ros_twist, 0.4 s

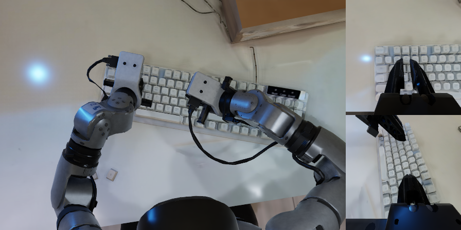R 300 -47 33, 38 62 -69, 86 -51 1, 0. L 352 66 29, 57 -21 -80, -34 -94 0, 13. Camera 114 18 945, 16 -2 -99, -15 -99 0

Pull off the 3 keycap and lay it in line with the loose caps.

right_twist: {linear: {x: 0.000, y: 0.000, z: 0.000}, angular: {x: 0.00, y: 0.00, z: 0.00}}
right_gripper: {position: 0.000}
left_twist: {linear: {x: 0.003, y: -0.001, z: 0.028}, angular: {x: 0.01, y: 0.03, z: -0.02}}
left_gripper: {position: 0.000}
